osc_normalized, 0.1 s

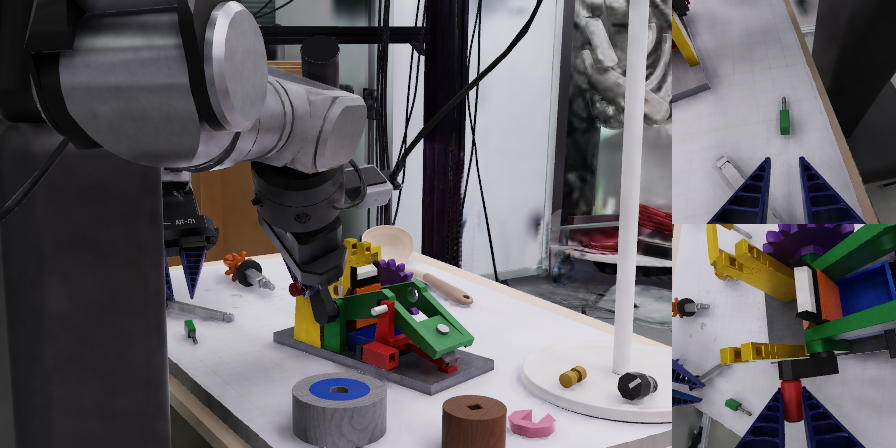R 207 30 93, 38 60 -71, 18 -80 -58, 16. L 138 243 42, -14 -82 -55, -99 17 -1, 24. Camera -261 -909 385, 47 86 -21, 88 -48 0

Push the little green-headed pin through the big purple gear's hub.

[0.000, 0.000, 0.000, 0.000, 0.000, 0.000, 1.00, -0.005, -0.012, -0.009, 0.004, 0.005, -0.001, 0.54]
